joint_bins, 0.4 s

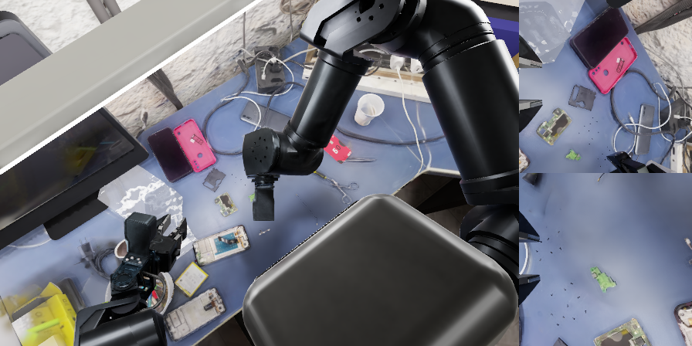R joints -100 -17 139 -124 -16 48 35, 340 -104 73, 16 -11 -98, 58 81 0, 33. L joints 17 34 -5 -147 7 70 -35, 336 157 148, 46 -53 -71, -74 -67 2, 32. Camera 162 33 853, 22 -15 -96, -58 -82 0

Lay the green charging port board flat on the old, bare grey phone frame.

104 129 168 117 180 95 119 80 94 137 78 143 123 128 126 75
